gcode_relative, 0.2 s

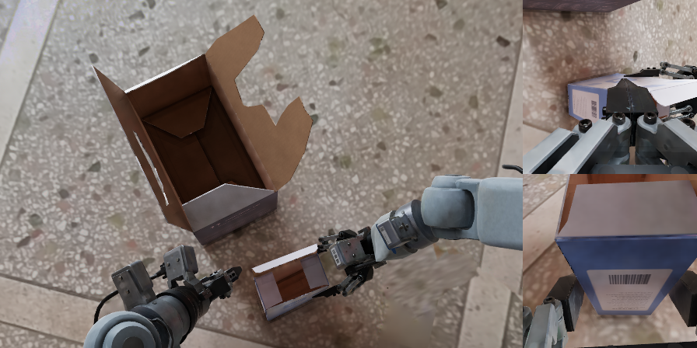R 226 -86 65, -8 77 -63, 100 9 -2, 62. L 264 30 183, 26 -56 -78, 6 -80 60, 0. Camera 131 32 1329, 23 -7 -97, -30 -95 0

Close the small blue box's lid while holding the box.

T1 G91 G1 X0.0 Y0.0 Z0.0 A0.0 B0.0 C0.0 S55.3
T2 G91 G1 X4.8 Y-27.0 Z1.4 A0.0 B-0.2 C0.1 S0.0
